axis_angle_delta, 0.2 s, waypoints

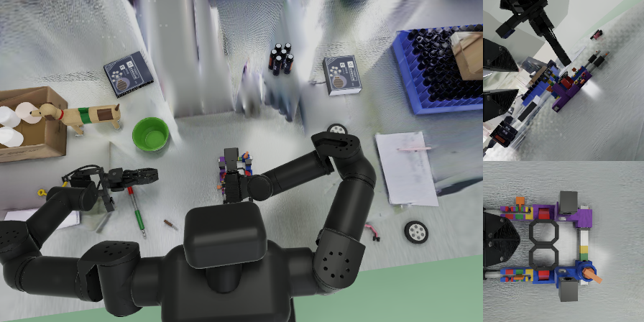R 307 -25 79, 26 1 -96, 3 -100 -1, 0. L 338 273 140, 16 -96 -22, 72 26 -64, 24. Camera 43 -41 1224, 30 -1 -96, -4 -100 -1

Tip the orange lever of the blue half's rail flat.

right position: -0.1 -1.0 -0.8; rotation: -0.10 0.97 0.24 0.2
left position: 0.0 0.0 0.0; rotation: 0.60 -0.76 0.25 0.1; gripper: 2.3
